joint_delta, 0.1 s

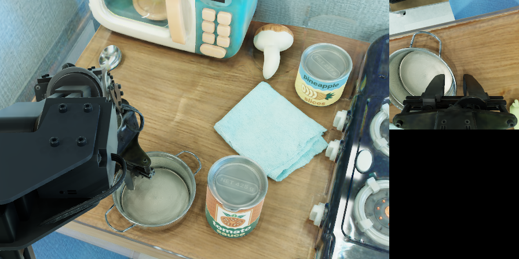R joints 24 14 31 -6 47 36, 262 102 25, -3 -11 -99, 15 98 -12, 24. Camera 11 -97 609, 50 20 -84, 38 -92 0

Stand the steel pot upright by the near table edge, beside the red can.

R503447481505571494513
